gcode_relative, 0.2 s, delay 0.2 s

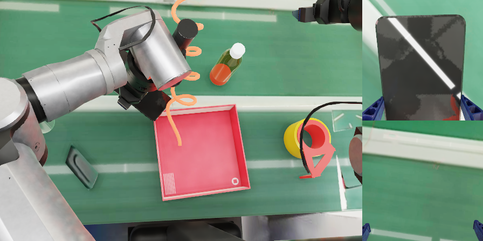R 543 -220 247, 58 9 -81, 16 -99 1, 103. L 397 190 87, 11 13 -99, 77 -64 0, 78. Camera 146 200 833, 22 -15 -96, -4 -99 14

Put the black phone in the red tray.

T2 G91 G1 X-19.9 Y-18.6 Z0.3 A0.3 B-0.3 C-7.8 S54.7
